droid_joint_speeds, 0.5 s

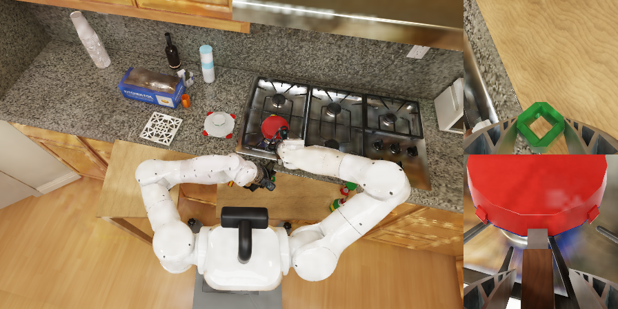R joints -135 47 125 -118 150 10 -41, 496 -167 46, 57 4 -82, 7 -100 1, 46. L joints 15 -60 -16 -124 6 44 -68, 328 -121 74, 23 -49 -84, -64 57 -51, 34. Camera -111 20 1102, 47 3 -88, 3 -100 -1

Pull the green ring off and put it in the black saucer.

[-0.06, -0.16, -0.27, -0.50, -0.76, -0.87, -0.23, 0.46, 0.52, 0.66, -0.54, -0.21, -0.53, -0.17, 0.15, 1.00]
